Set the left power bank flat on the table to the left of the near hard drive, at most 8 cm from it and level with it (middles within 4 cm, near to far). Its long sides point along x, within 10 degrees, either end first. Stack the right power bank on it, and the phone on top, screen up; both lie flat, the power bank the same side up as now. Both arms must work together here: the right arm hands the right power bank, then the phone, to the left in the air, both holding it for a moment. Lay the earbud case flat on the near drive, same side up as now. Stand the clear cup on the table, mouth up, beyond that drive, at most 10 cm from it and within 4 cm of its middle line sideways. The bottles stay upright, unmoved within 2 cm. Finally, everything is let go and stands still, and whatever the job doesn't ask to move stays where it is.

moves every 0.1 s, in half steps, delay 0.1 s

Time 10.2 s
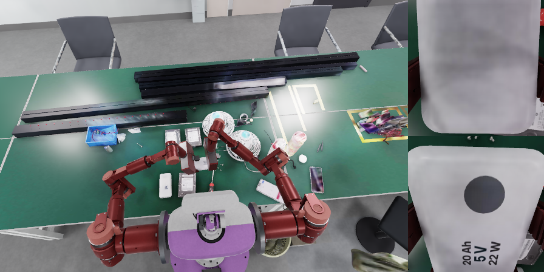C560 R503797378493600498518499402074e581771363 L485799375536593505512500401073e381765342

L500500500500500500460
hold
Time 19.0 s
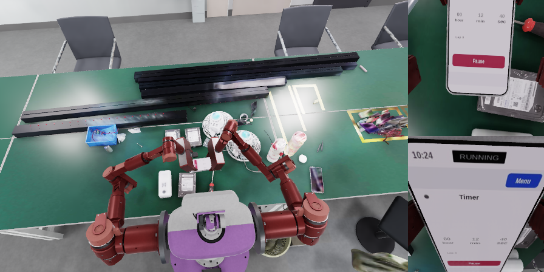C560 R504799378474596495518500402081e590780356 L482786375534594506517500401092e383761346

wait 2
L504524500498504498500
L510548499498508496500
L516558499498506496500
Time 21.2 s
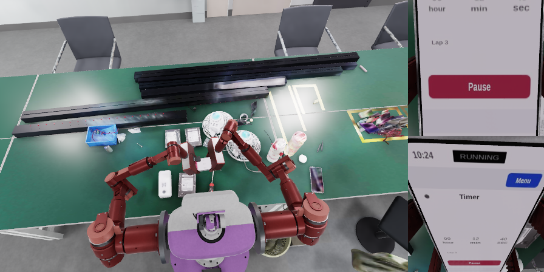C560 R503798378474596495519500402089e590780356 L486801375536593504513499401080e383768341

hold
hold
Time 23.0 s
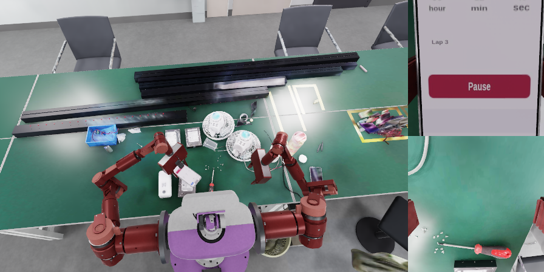C560 R566797359477597496507498400092e641786333 L460801367526593476434499425080e370762340

R625512489500510496476e633442406 L431500482502558500490
R625510493500512496476e632426400 L433502482502558500490
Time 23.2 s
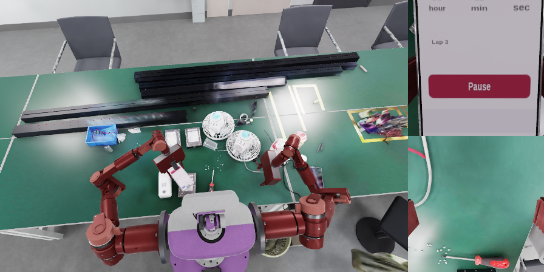C560 R579798357478597497504498400084e653782323 L453801365520593471418500442080e368760340

R633506500501514494492 L433502482500558500490
R628504504501514494500 L435502482500556500490
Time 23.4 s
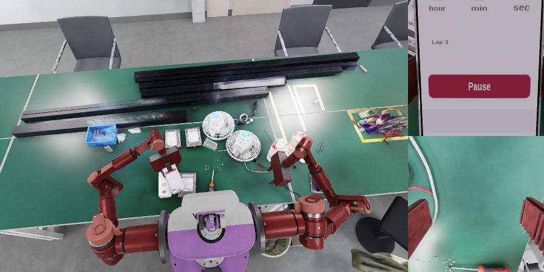C560 R592799357479598499500499400070e667774312 L446802364514594468407500462080e366759339

R628504508501514494500 L451504487500542502490
R628504510501514494500 L465504491500530502490
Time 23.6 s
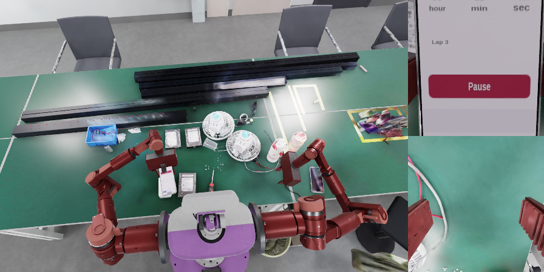C560 R605800358481598500495499400069e676766301 L439802362507594465402500481080e364757339

R627506518499514494500 L480500494500516500490
R622508525499514494500 L496500500
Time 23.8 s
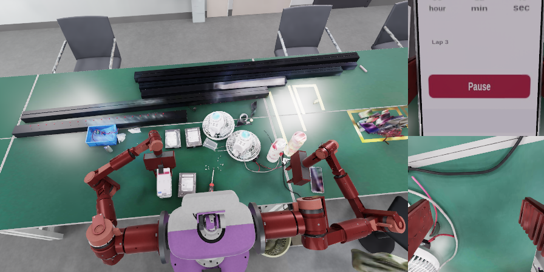C560 R619800360482598501490500400068e682756291 L436802361503594465400500491080e364757339

R615508543499514494500
R610512554499514494500
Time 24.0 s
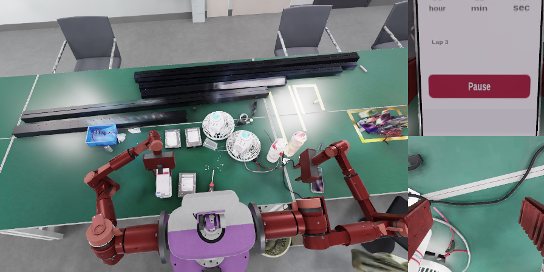C560 R631800364484599502485500401068e685749286 L436802361503594465400500492080e363757339

R594516575501514494500
R580518588499514494500
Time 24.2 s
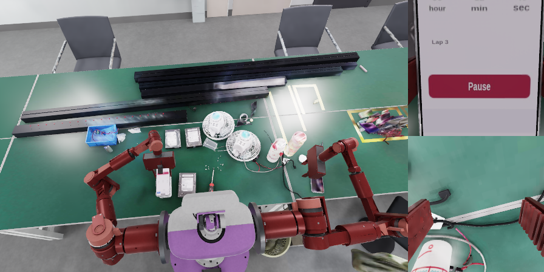C560 R643802370487599503480500402068e685750288 L436802361503594465400500492080e363757339

R557518602498512496500
R538518612500510498500
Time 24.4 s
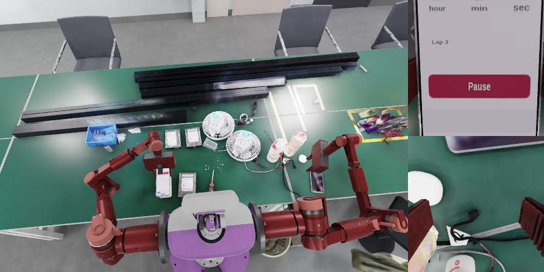C560 R651804380489599502476500403068e682757296 L436802361503594465400500492080e363757339

R524516587500506498500
R514508564500504498500
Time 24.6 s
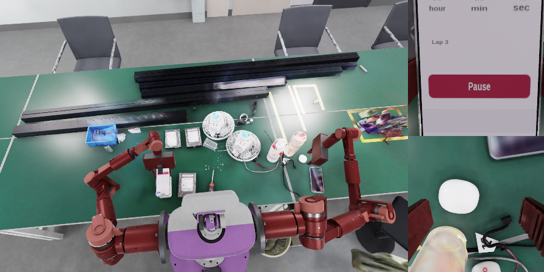C560 R655807391490600502473500404068e677762306 L436802361503594465400500492080e363757339

R505504531
R499500508
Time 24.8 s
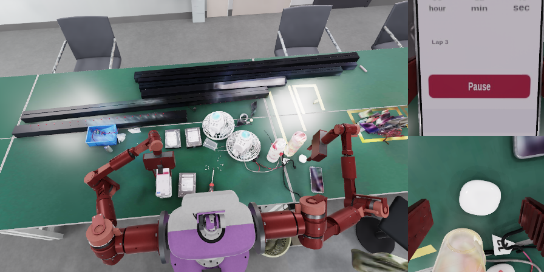C560 R656807396491600502472500404068e675764311 L436802361503594465400500492080e363757339

hold
hold
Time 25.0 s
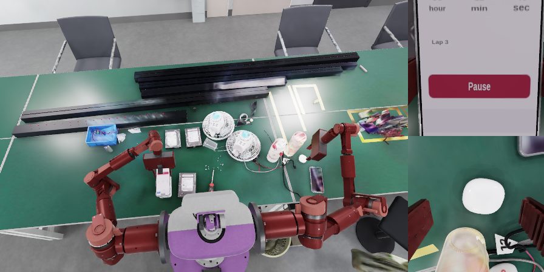C560 R656807397491600502471500404068e674764312 L436802361503594465400500492080e363757339

R491520491 L500520500500500500504
R483542484 L500540500
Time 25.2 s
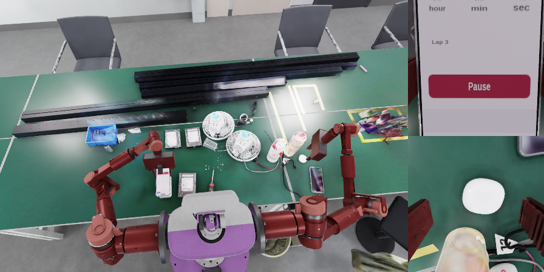C560 R656808396491600502471500404068e675764311 L436803361502594465400500492080e363757338

R487556489 L498538500
R494560495 L498526498
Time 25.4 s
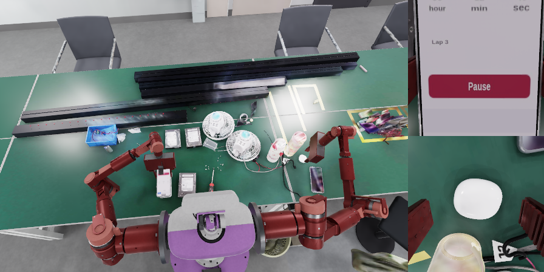C560 R654813395491600502472500404068e675765309 L436807361502594465400500492080e363758338

R496546500 L500514498500500500514
R498534500 L500504498500500500512
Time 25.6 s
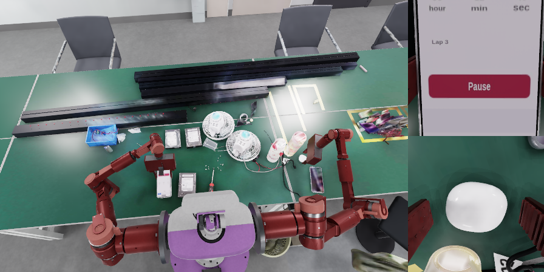C560 R653819395491600502472500404068e674766307 L436809361502594465400499492084e363759337

R498518500500500500494
R500504498500500500494
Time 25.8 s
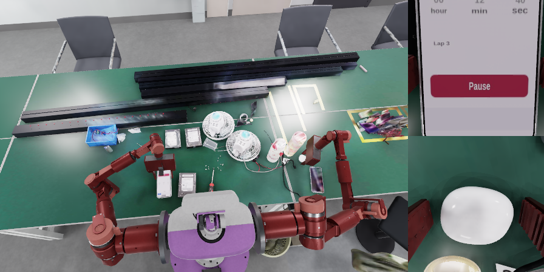C560 R653822395491600502472500404066e674767307 L436809361502594465400499492091e363760337

R500500500500500500489
R500500500500500500489
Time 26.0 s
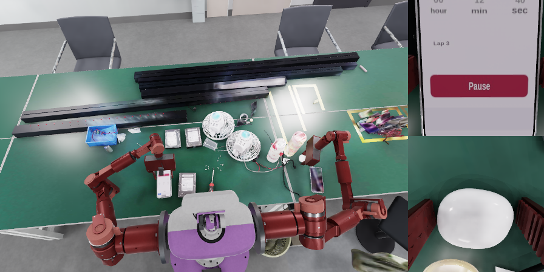C560 R653822395491600502472500404060e674767306 L436809361502594465400499492091e363760337

R500500500500500500489
R500500500500500500489
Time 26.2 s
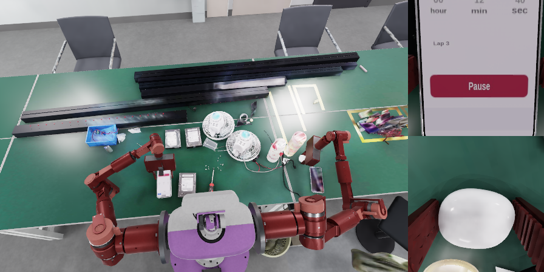C560 R653822395491600502472500404054e674767306 L436809361502594465400499492091e363760337

R500500500500500500489
R500500500500500500494
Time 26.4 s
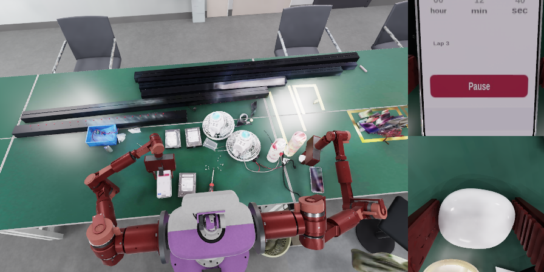C560 R653822395491600502472500404053e674767306 L436809361502594465400499492091e363760337

R502474500500500500494 L501476510
R504450498500500500494 L500452520
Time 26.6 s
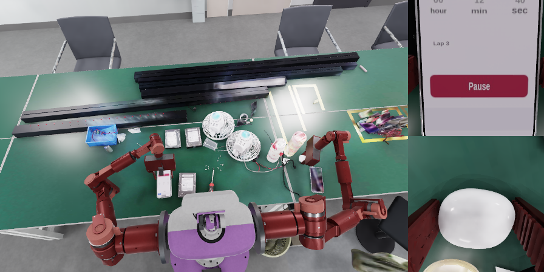C560 R653822394491600502472499404053e674767307 L436809361502594465400499492091e363759337

R499428470500496500504 L526438549496486496500
R493412441502492500500 L550434573493474491500
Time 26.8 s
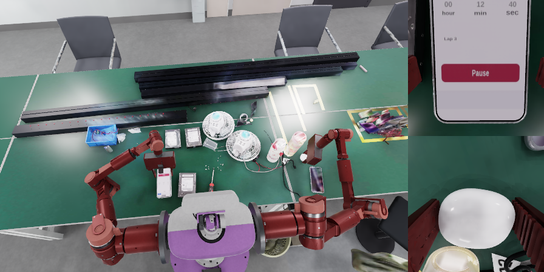C560 R653815393491600502472499404053e675765306 L437803364503593464400500490091e365757340

R484438410502488500500 L568454587493466489500
R476466385502484500500 L580476590489460487500
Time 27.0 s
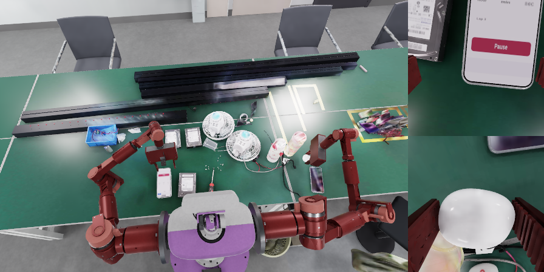C560 R652806386491600503476501403053e679760301 L442797373511592462402503479091e370753344

R450478391500480500500 L584488590489458485500
R427484403498478500500 L586496588491460483500
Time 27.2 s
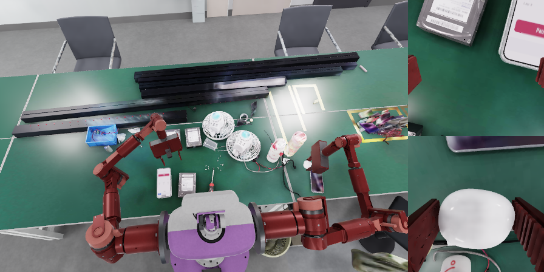C560 R648803374490599503482501402053e684752290 L451795382521590461407506464091e376751348

R404488429498476502500 L586506588494460481494
R390492448498478502500 L587512586494460481494
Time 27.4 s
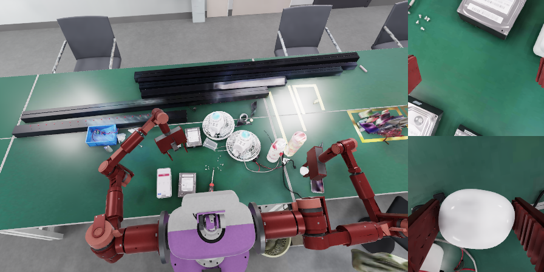C560 R639801364489599501491500400053e686747286 L461795392533587463415511449090e382751351

R379492467498478502500 L587522586496462482489
R376494477498476500500 L587528586498462482489
